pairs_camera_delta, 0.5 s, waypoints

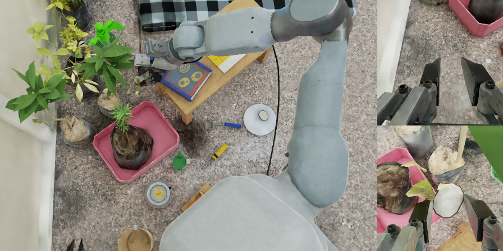R -161 -152 1235, -56 26 79, -11 -96 25, 36. L -339 356 1133, -7 -50 86, 100 -9 3, 23. Camera 1436, 0 -25 -97

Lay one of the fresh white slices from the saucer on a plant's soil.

R: position x=-113 y=+38 z=+88 rotation rx=-0.2 ry=+1.7 rz=+5.3 grip=-13 | L: position x=+0 y=+0 z=+0 rotation rx=+0.0 ry=+0.0 rz=+0.0 grip=+1
